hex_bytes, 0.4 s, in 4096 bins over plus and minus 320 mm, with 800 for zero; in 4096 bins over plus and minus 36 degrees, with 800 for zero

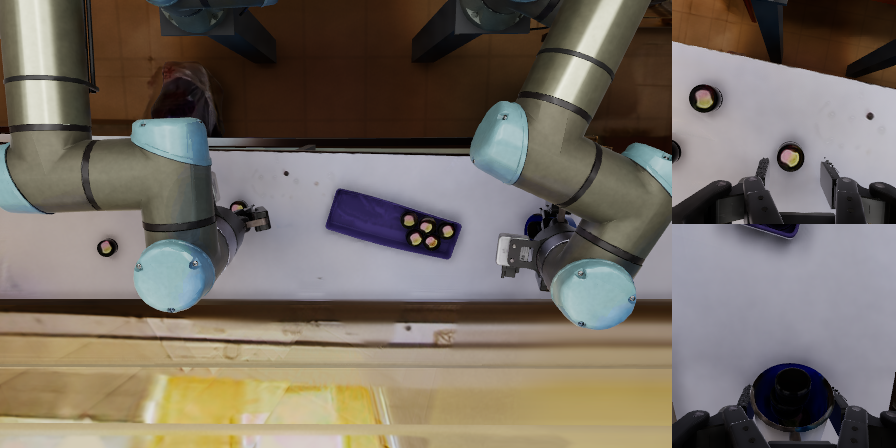R 329 802 -186, 21 98 -1, 5 0 100, 63. L -174 795 -158, 1 100 0, 98 -1 18, 48. Camera 848, -1 98 -21, 100 1 0

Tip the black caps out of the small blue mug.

8357F482881645B829BD080080080080080080073C
